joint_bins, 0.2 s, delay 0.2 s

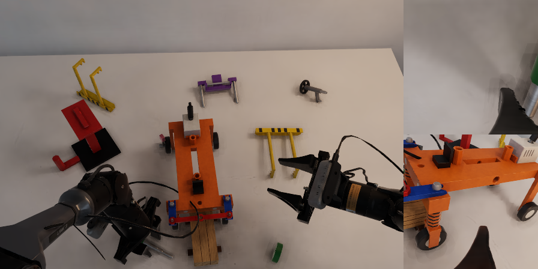R joints -6 94 -37 -82 -65 25, 334 -141 144, 47 82 -33, 88 -42 21, 60. L joints -25 103 -55 -21 52 -70, 244 131 16, -18 -25 -95, 89 -46 -5, 35. Camera 15 26 813, 54 -2 -84, -3 -100 0

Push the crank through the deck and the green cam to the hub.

128 128 128 128 128 128 154 128 129 127 130 130 127 62
